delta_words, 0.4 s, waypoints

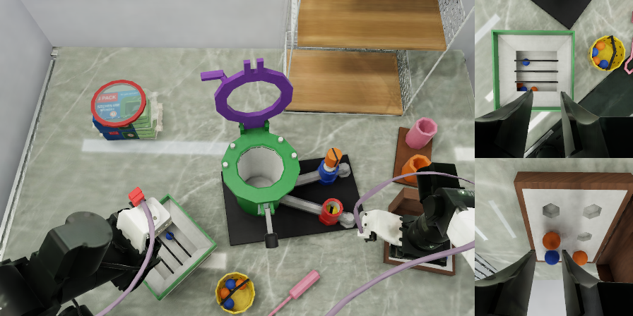R 354 818 175, 1 100 -1, 19 1 98, 30. L -167 665 146, 51 71 49, 70 0 -72, 31. Camera 869, -3 90 43, 100 3 0

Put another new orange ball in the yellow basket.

R left 1 down 13 away 3 tipaway 2 open 1 L right 0 tipaway 0 close 1
